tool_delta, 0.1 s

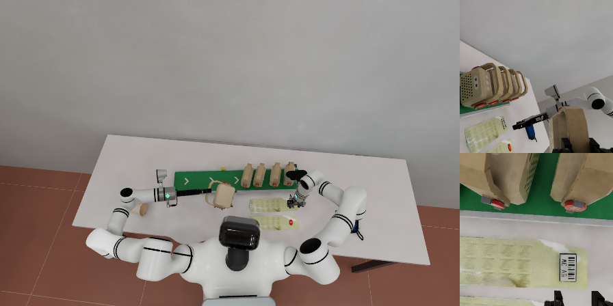R 304 1335 437, 1 100 0, 100 -1 8, 39. L -116 1089 425, 96 21 17, 26 -91 -33, 22. Camera 1398, -2 87 49, 100 2 0

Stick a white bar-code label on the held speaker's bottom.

R505499504501500500501 L500500500500500500478
